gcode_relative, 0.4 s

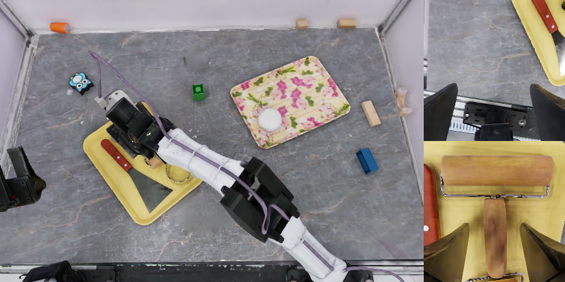R 375 172 27, 45 44 -77, 71 -70 1, 60. L 191 344 242, 56 9 -82, 18 -98 1, 84. Camera 64 -39 817, 35 2 -94, 0 -100 -2

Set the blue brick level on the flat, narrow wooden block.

T1 G91 G1 X0.4 Y0.1 Z6.1 A-0.1 B0.1 C0.0 S60.0
T2 G91 G1 X0.0 Y0.0 Z0.0 A0.0 B0.0 C0.0 S84.6
